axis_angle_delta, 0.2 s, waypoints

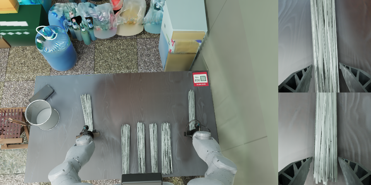R 350 -345 19, 37 -3 -93, -8 -100 0, 43. L 373 306 18, 49 8 -87, 16 -99 0, 45. Camera 65 9 1571, 34 -1 -94, -4 -100 0

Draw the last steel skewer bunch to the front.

right position: -2.4 0.9 0.0; rotation: -0.56 0.12 -0.82 0.2; gripper: 0.0
left position: -2.2 -1.5 0.1; rotation: -0.39 0.82 0.41 0.5; gripper: 0.0
